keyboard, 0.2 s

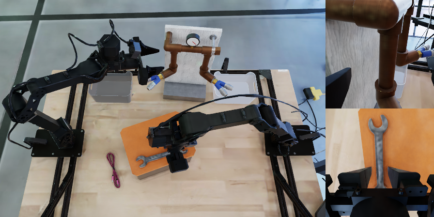R 11 872 232, -25 97 -6, -25 0 97, 37. L -18 709 536, 96 17 23, 23 0 -97, 76. Camera 1032, -1 90 43, 100 1 0

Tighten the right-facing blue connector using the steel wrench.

R> d21 r25 w4 l1 z9
